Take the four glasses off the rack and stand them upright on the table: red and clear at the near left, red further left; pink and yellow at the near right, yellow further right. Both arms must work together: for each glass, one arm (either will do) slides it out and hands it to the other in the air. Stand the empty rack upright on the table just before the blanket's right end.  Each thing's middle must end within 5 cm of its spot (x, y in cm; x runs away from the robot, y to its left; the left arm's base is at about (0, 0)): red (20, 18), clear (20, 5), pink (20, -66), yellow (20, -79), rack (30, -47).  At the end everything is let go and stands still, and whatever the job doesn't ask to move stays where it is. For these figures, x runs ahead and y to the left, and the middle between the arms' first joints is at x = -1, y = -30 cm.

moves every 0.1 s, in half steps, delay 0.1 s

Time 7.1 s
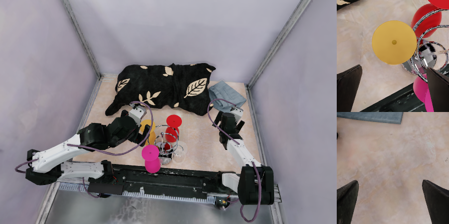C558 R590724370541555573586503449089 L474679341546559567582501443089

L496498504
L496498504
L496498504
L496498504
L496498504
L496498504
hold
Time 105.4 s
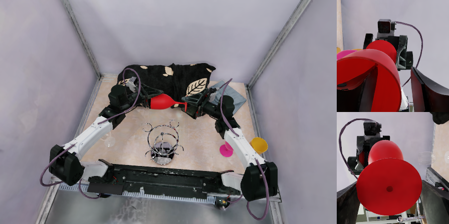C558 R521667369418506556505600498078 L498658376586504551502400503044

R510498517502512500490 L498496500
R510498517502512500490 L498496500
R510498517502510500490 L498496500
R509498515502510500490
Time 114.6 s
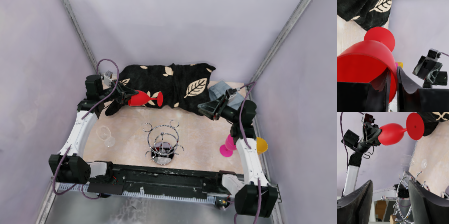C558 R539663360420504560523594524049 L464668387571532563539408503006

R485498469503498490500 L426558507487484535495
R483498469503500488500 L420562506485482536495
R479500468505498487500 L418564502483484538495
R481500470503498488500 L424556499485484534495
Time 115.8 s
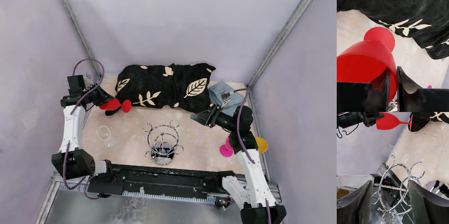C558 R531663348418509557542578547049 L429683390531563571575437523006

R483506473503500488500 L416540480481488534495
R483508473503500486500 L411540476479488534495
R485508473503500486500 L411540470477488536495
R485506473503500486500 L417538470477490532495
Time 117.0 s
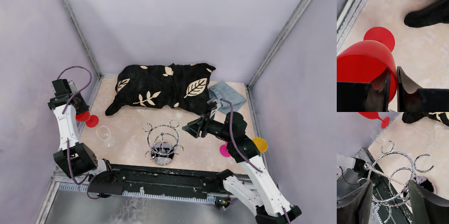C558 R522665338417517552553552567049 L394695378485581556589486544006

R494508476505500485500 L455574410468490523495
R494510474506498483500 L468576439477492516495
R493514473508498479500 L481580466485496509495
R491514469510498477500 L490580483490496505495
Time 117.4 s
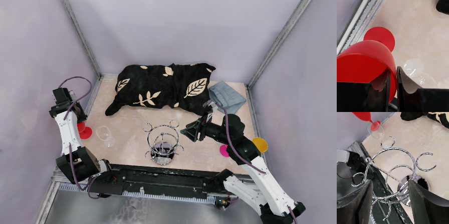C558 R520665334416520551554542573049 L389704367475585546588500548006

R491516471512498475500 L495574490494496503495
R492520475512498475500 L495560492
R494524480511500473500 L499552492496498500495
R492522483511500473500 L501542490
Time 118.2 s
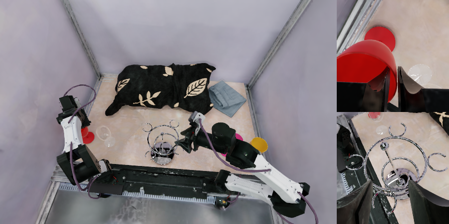C558 R513669325416529545550512586049 L388716367474585545588502548020

R460554502516500474500 L504524482492496497500
R471544507510504481500 L506496477490496497500
R485530509503508492500 L506470477490496497500
R501518510498510498500 L504450478488496497500
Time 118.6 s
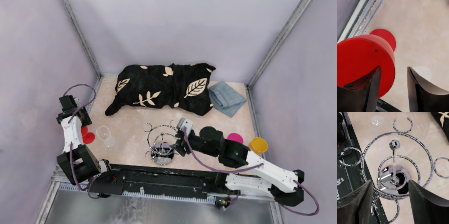C558 R507675324418536544546497589049 L388715367474585545588502548034

R504510504496508502500 L502444478490496497500
R504508500494506503500 L508462475487498493500
R504510498492506503500 L515484470483498490500
R506512497490506503500 L517494472481500488500
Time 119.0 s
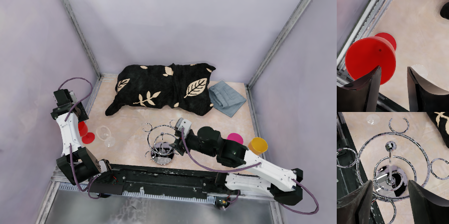C558 R507675325419536546548495588049 L387703368472583548588502548034

R506510497490506503500 L516496476483500490500
R506510497490506503500 L516498478485500489500
R506510495490504503500 L516500480487500489500
R505510493490504503500 L516500480489500489500
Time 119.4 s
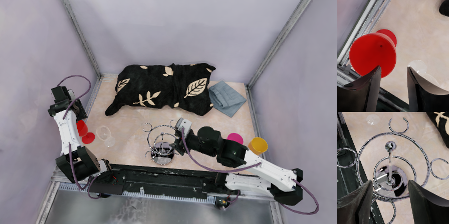C558 R507675325419536546548495588049 L387700368473584546588502548034

R505510493490504503500 L516500482489500491500
R506510495490504503500 L517500484489500491500
R506512495490504501500 L517506484489500491500
R504512496490504501500 L513510485489500491500
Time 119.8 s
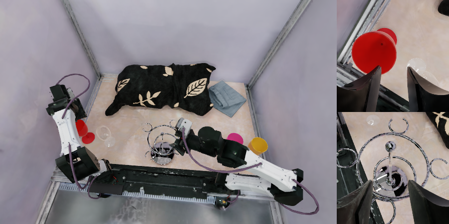C558 R507674325419535546548495588049 L387697367473585546588502548034

R504512496490506501500 L515516485489500489500
R504512496490506501500 L513516485489500491500
R504512496490506501500 L513516487491500491500
R506512497490506501500 L513514487491500491500
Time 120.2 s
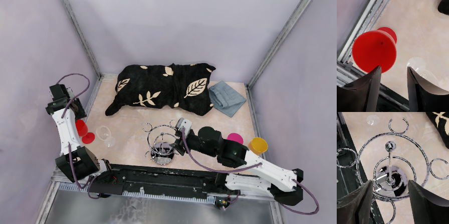C558 R507674325419535546548494588049 L388697367473585545588502547034

R506512497490506501500 L513514487491500491500
R506512497490504501500 L513514487491500491500
R504512496490504503500 L513514489491500491500
R504512496490504501500 L513514489491500491500
R504512496490506501500 L513514489491500491500
R504512496490506501500 L513514487491500491500
R504512496490506503500 L513514487491500491500
R506512497488506503500 L511514489491500493500
R506512497488506501500 L511510491493500495500
R504512496488504503500 L509510491493500495500
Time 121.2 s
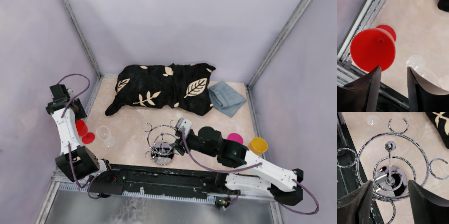C558 R507674325419535546548494588049 L388697367475586544588502547034

R504512496490504503500 L507510491493498495500
R504512496490504501500 L507510491493498495500
R504512496490506501500 L507508491495498494500
R504512496490506501500 L507508491495498494500
R504512496490506501500 L507508491495498494500
R506512497488506503500 L507508491495498494500
R506512497488506503500 L507508491495498494500
R504512496488504503500 L507508493495498494500
R504512496488504503500 L507508493496500496500
R504512496490504501500 L507506493
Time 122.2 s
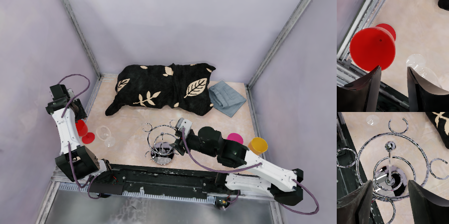C558 R507674325419535546548494588049 L388698366475587543588501547034

R504512496490506501500 L505506493
R504512496490504501500 L505506493
R504512496490504503500 L505506493
R504512496488504503500 L505506493
R504512496490504503500 L505506493
R504512496490506501500 L505506493
R504512496490506501500 L504506496
R504512496490504503500 L504506496
R504512496488504503500 L502504498
R504512496488504503500 L502504500
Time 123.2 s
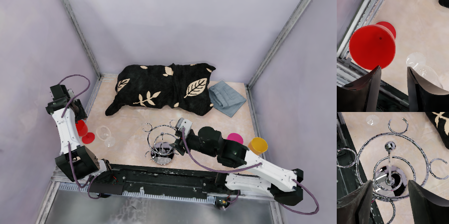C558 R507674325419535546548494588049 L389698366476587542588501547034

R504512496490506501500
R504512496490506501500
R504512496490506501500
R504512496488504503500
R481528508486504503500
R458542518484504502500
R452546521484504502500
R444548525486502501500
R450542523488502505500
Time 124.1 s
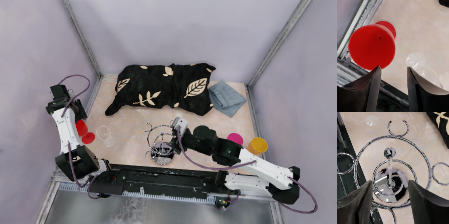C558 R502680328420539546548495587049 L389698366476588542588501547034

R460524518491502509500
R461504516493502513500
R465496513493502513500
R469494511493502511500
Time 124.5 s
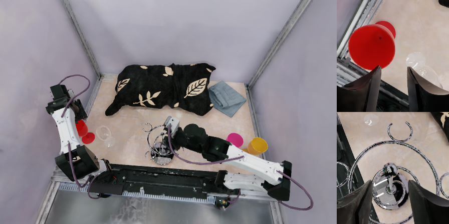C558 R497682331420538546548496587049 L389698366476588542588501547034

R473490511493502511500
R477486508493502511500
R480482506493502513500
R488484505495502511500
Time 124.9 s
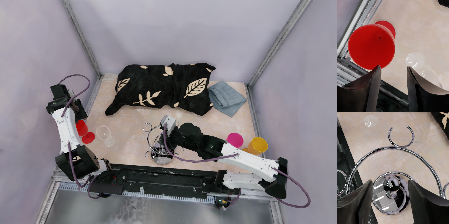C558 R494684333420539546548496587049 L389698366476588542588501547034

R494486503497502508500
R498492502497504506500
R500494502494502505500
R500494500494504505500
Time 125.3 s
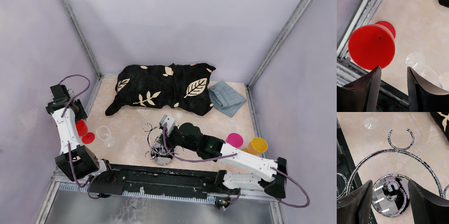C558 R493684333420538546549496587049 L389698366476588542588501547034

R500494500494502505500
R500494500494502505500
R500494500494502505500
R500494500494502505500
R498494500494502505500
R498496498494502505500
R498494498496502504500
R498494498496502504500
R498496498
R498494498496502504500
R498494498
R498494498496502504460
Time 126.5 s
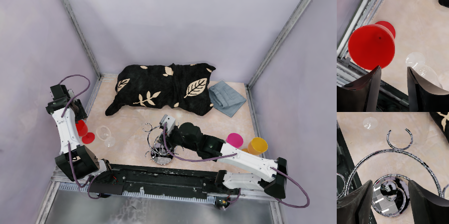C558 R493684333420538547549496587049 L389698366476588542588501547034

R498494498496502504460
R498494498496502504463
R498496498496502504488
R498496498496502504489
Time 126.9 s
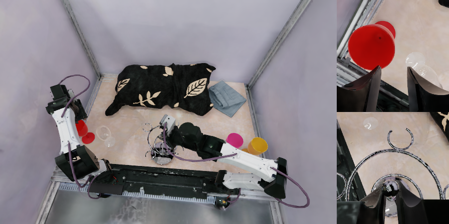C558 R493684333420538547549497587013 L389698366476588542588501547034

R498496498496502504489
R498474498501502508490
R498454498503502514490
R498430500506502518490
R498404500508502521490
R507394509508504521490
R514384517510508521490
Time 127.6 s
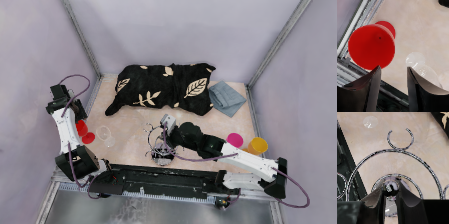C558 R494683333421540547550498587013 L389698366476588542588501547034

R530382537514516525490
R545386554518522524490
R563398566520528524490
R573404567520530522490
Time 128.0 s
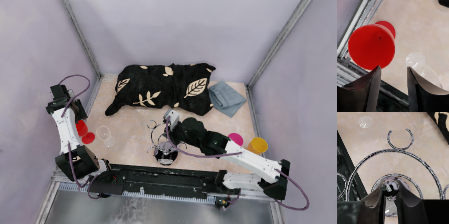C558 R500680338426542552558500582013 L389699366476588542588501547034

R559402551522522522490
R557404549524522522490
R557404553526524522490
R547406546526520522490
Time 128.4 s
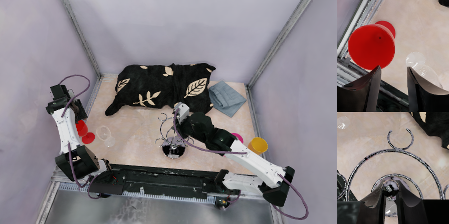C558 R509679345434543561568500574013 L389699366476588542588501547034

R555406551526522522490
R557408553528522519490
R549410546526518520490
R555412551528520517490
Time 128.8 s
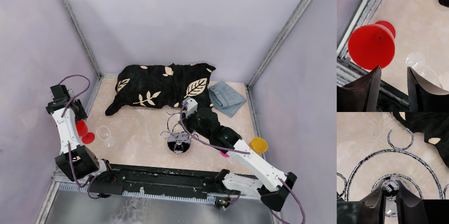C558 R518678352442542569577500564013 L389699366476588542588501547034

R557412551530522515490
R546410544530518515490
R553410549530520515490
R557410553532522515490
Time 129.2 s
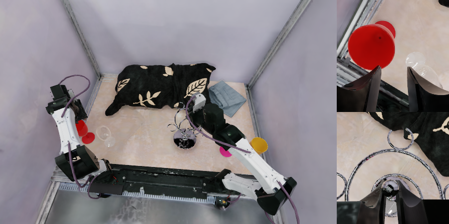C558 R528678360452543577585500553013 L389699366476588542588501547034

R549408548531518513490
R551412553531520513490
R552416557533520511490
R545422556533518511490
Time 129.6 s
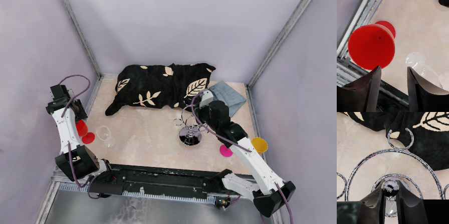C558 R537679365462543582590500543013 L389699366476588542588501547034

R537430555533516509490
R516438541535506509490
R501446532535502509490
R496454526533500509490
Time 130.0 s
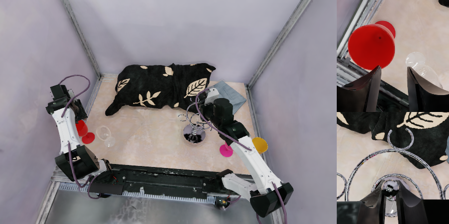C558 R543680369468542585594500535013 L389699366476588542588501547034

R494456521533498509490
R496458518531498507490
R496462518527498506490
R498478516520498504490
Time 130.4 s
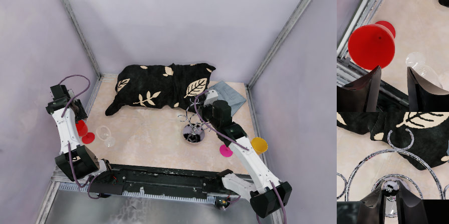C558 R543683370468541585594500535013 L389699366476588542588501547034

R497492514514498501490
R499498512512498501490
R499506510506498497490
R501506508506498497490
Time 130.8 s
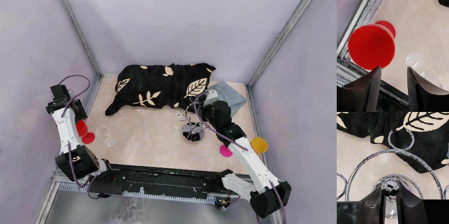C558 R542683371467538586594500535013 L389699366476588542588501547034

R501504506506498497490
R501504506506498497533
R501504506504498498534
R501504506504498498530
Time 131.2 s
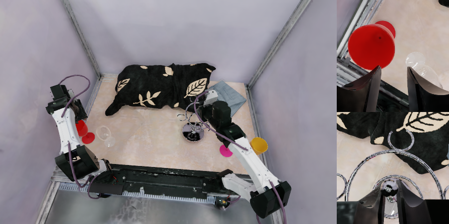C558 R542683371467538587594500535028 L389699366476588542588501547034

R502508504
R502514502
R504516500
R502516500
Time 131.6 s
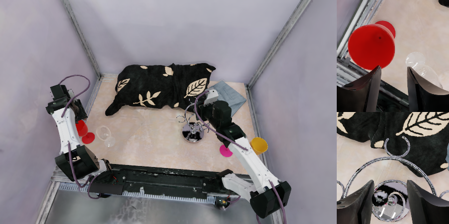C558 R542681372467535588594500535045 L389699366476588542588501547034

R502518500499498494500
R502518498497498494500
R502518498497498494500
R502520498497498494500
R512512475497498494500
R520504454497498494500
R520504452497498494500
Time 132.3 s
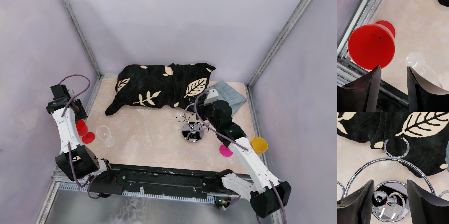C558 R542680371467534588594500535045 L389699366476588542588501547034

R529486427495498492500
R536478410489498491500
R529492425487498489500
R521494450489498491500
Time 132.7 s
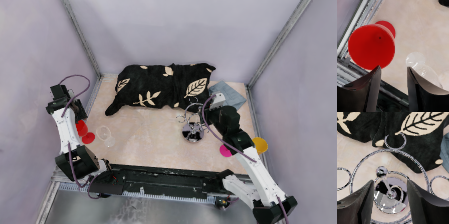C558 R546674362467531589594500535045 L389699366476588542588501547034

R512516475489498491500
R505532489487498489500
R503530494487498489500
R501522494491498491500
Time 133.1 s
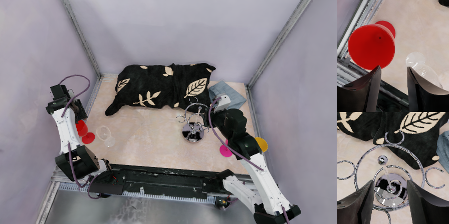C558 R548671358467532589594500535045 L389699366476588542588501547034

R503518494493498493500
R503516494493498493500
R504516496493498493500
R502518496493498493500
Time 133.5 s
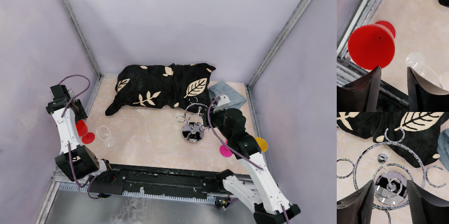C558 R548672358467533588594500535045 L389699366476588542588501547034

R502516496493498493500
R501514494495498492500
R502514496495498492500
R502514496495498492500
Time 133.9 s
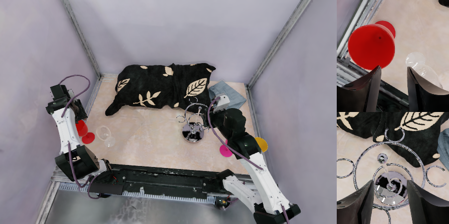C558 R548672358467533588594500535045 L389699366476588542588501547034

R502516496493498493500
R504516496493498493500
R504514496495498492500
R504514496495498492500
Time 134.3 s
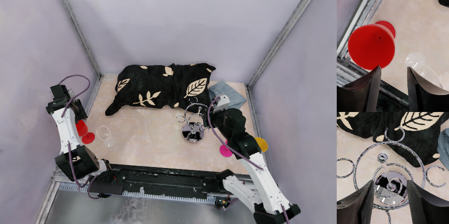C558 R548672358467533588594500535045 L389699366476588542588501547034

R502514496495498492500
R502516496493498493500
R502516496493498493500
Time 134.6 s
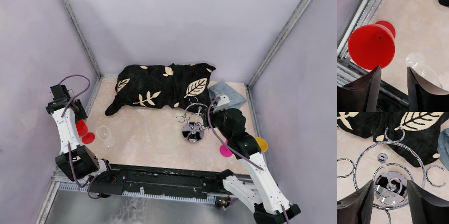C558 R548672358467533588594500535045 L389699366476588542588501547034

R502516496493498493500
R502514496495498492500
R502514496495498492500
R504514496495498492500
R504514498495498492500
R504514498495498492500
done
